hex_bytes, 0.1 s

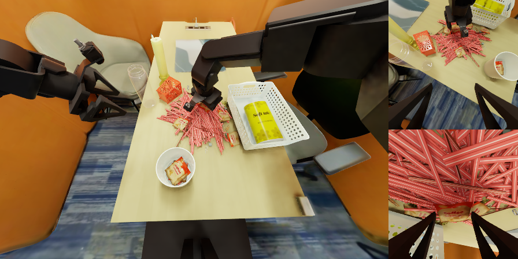R 62 407 370, 17 97 16, -69 0 72, 68. L -207 257 238, 54 79 30, 49 -1 -87, 82. Base. Camera 444, 1 86 51, 100 -1 0

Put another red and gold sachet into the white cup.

7FA8038007EE8017FC5F78008008008008008002F3800800800
